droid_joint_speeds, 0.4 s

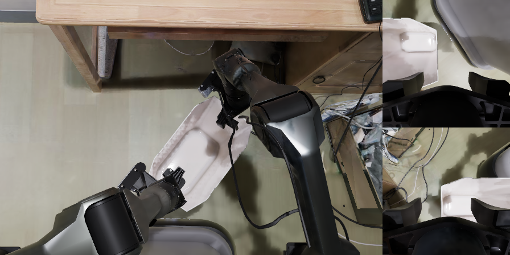R joints 20 161 -99 -12 58 -26, 344 -226 -196, -30 -31 -90, -79 61 6, 84. L joints -66 146 -67 -4 22 -115, 127 -3 -184, -5 8 -100, -79 61 8, 85. Camera 151 0 850, 15 -8 -99, 0 -100 8

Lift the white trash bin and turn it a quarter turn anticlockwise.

[-0.01, -0.05, 0.10, -0.01, -0.02, 0.01, 0.00, 0.01, -0.03, 0.05, -0.01, -0.01, 0.01, 0.00]
